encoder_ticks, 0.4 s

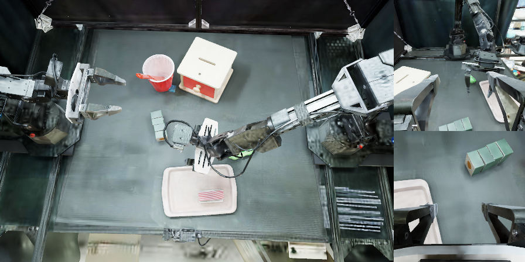R joints 15 15 20 -37 31 53, -71 8 65, 17 53 -83, 98 -17 9, 65. L joints 1 -54 73 3 -19 -5, 0 180 265, -1 -100 0, -100 1 4, 65. Camera -311 -21 878, 34 1 -94, 4 -100 0
2221,2218,2275,1624,2400,2656,65,2061,1434,2881,2080,1830,1990,65

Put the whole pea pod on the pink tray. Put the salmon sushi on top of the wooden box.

2202,2154,2351,1714,2371,2507,65,2012,1461,2875,1938,1814,2120,53
